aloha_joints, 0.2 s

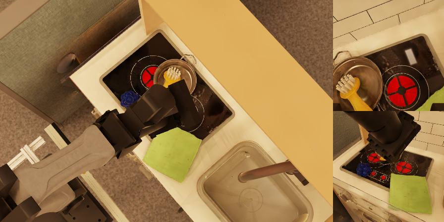R joints -2 71 33 -13 2 19, 286 -3 124, 63 -6 -77, -31 -94 -17, 29. Camera 162 -168 1344, 10 13 -99, 75 -66 -1
[-0.038, 1.232, 0.578, -0.228, 0.039, 0.324, 0.40]

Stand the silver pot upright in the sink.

[-0.062, 1.434, 0.684, -0.040, 0.008, 0.292, 0.41]
